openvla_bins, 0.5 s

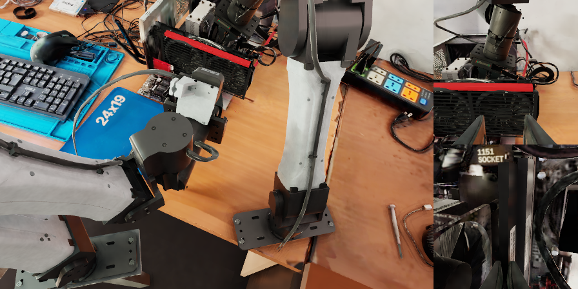R 20 -278 715, -34 26 90, 83 52 17, 7. L -10 -103 487, 33 -81 49, 94 33 -9, 29. Camera 564, 7 -49 -87

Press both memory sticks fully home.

127 130 136 128 126 127 0 128 128 128 128 128 128 78
